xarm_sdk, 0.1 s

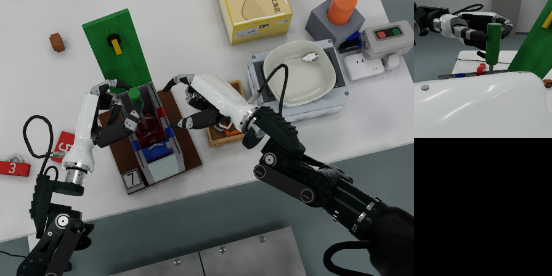R 500 -32 198, 7 98 -17, 100 -6 4, 63, tips -27 113 162, -28 192 176, -33 125 126, -53 131 115, -72 137 105. L 517 24 249, 20 -97 12, 98 21 7, 20, tips 29 121 194, 31 178 204, 39 130 153, 60 135 147, 81 139 140. Camera 155 -14 1118, 28 -7 -96, -25 -97 0
right.set_servo_cartesian([499.8, -32.5, 197.9, 167.7, -80.1, 98.6])
right.set_gripper_position(568)
right.move_thumb(-27.5, 112.9, 162.4)
right.move_index(-28.3, 192.1, 175.8)
right.move_middle(-33.5, 125.4, 125.8)
right.move_ring(-52.8, 130.8, 114.9)
right.move_little(-72.5, 136.9, 105.3)
left.set_servo_cartesian([517.5, 23.8, 249.3, 28.4, 82.0, -49.8])
left.set_gripper_position(180)
left.move_thumb(29.1, 120.8, 193.6)
left.move_index(31.2, 178.3, 204.0)
left.move_middle(38.5, 130.1, 152.8)
left.move_ring(60.2, 135.3, 146.8)
left.move_little(81.4, 139.3, 140.3)

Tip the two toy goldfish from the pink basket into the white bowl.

right.set_servo_cartesian([498.9, -31.7, 197.1, 168.6, -80.2, 97.7])
right.set_gripper_position(614)
right.move_thumb(-27.4, 113.2, 162.3)
right.move_index(-28.5, 191.6, 175.9)
left.set_servo_cartesian([515.9, 21.9, 244.6, 26.3, 82.2, -52.1])
left.set_gripper_position(0)
left.move_thumb(29.0, 120.6, 193.7)
